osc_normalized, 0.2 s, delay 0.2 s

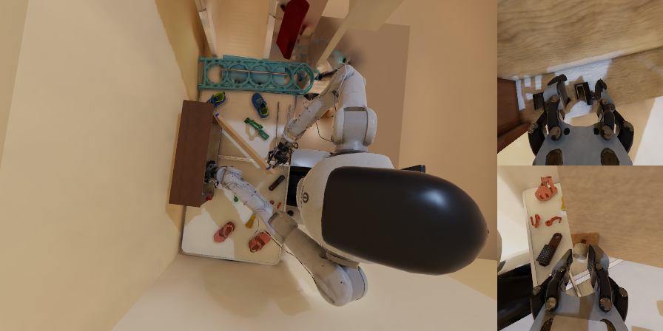R 206 -111 86, 41 86 -31, 90 -43 0, 28. L 583 -63 97, 75 -17 -64, -22 -98 1, 50. Camera 323 -55 1189, 1 -4 -100, -99 -12 0

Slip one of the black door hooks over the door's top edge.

[0.000, 0.000, 0.000, 0.000, 0.000, 0.000, 0.80, 0.006, 0.004, -0.078, 0.003, 0.006, 0.001, 0.18]
